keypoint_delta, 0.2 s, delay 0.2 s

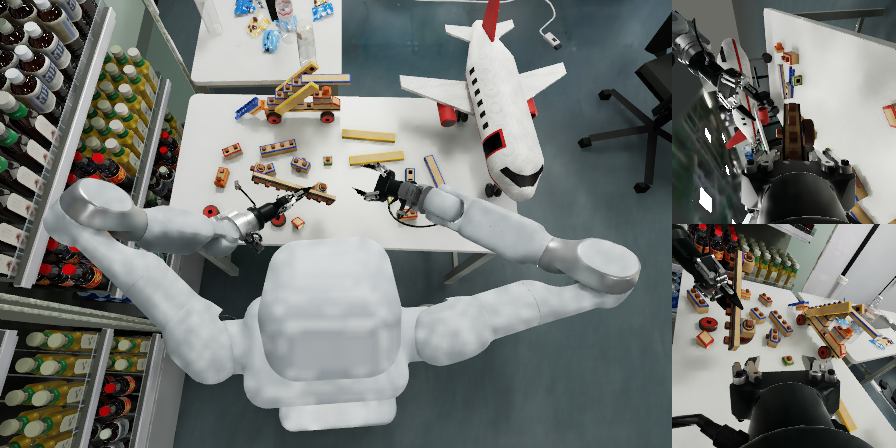R 60 1037 497, -69 53 50, 36 -36 86, 68. L -97 1063 465, 74 31 59, -38 92 0, 31. Camera 1216, -1 95 32, 100 1 0

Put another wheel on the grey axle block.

R464472465509518461504539480 L502508521536462473511520467
